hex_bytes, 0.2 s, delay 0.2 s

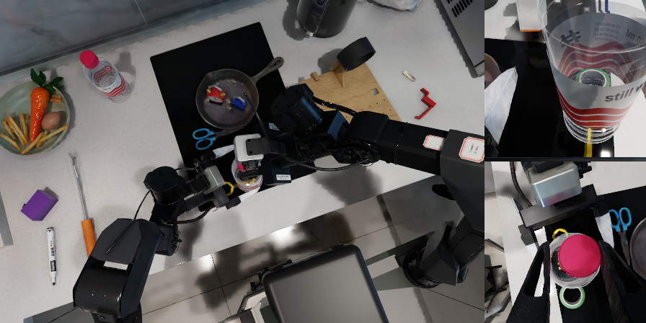R 9 675 106, -71 70 -11, -13 2 99, 32. L 2 791 111, 86 21 46, 47 1 -88, 94. Camera 906, 0 99 16, 100 0 0

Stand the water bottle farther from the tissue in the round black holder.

7FA7FF8098047F7805FFF8057FC7FC8008008000F4
